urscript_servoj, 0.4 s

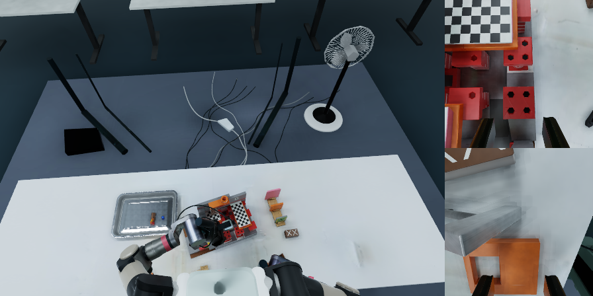R joints -1 -54 41 -138 -18 84 51, 85 -221 38, 0 -1 -100, -99 -16 0, 46. L joints -50 38 -46 -117 46 72 95, 295 -19 130, 14 -49 -86, -97 -26 -1, 45. Camera -96 -14 1426, 57 -3 -82, -8 -100 -2
servoj([-0.0122, -0.9359, 0.7195, -2.4171, -0.3112, 1.4581, 0.8867]) # right
rq_move(12) # right
servoj([-0.8759, 0.6563, -0.8082, -2.0347, 0.8058, 1.2622, 1.6525]) # left
rq_move(14) # left

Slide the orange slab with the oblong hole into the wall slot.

servoj([-0.0188, -0.9117, 0.7389, -2.3477, -0.2921, 1.4088, 0.8709]) # right
rq_move(10) # right
rq_move(10) # left
